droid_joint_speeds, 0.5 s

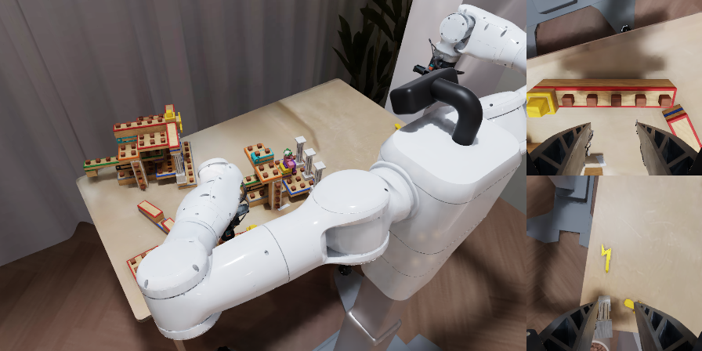R joints -41 4 41 -91 10 -10 89, 323 -489 222, 1 13 -99, 99 12 3, 31. L joints 15 -8 8 -123 64 -48 -39, 348 270 110, 25 -7 -97, 27 96 0, 41. Camera -238 542 957, 57 -40 -71, -58 -82 0

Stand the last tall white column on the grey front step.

[-0.60, -0.01, 0.57, 0.24, -0.11, -0.27, 0.00, 0.64, 0.00, 0.00, 0.00, 0.00, 0.00, 0.00, 0.00, 0.52]
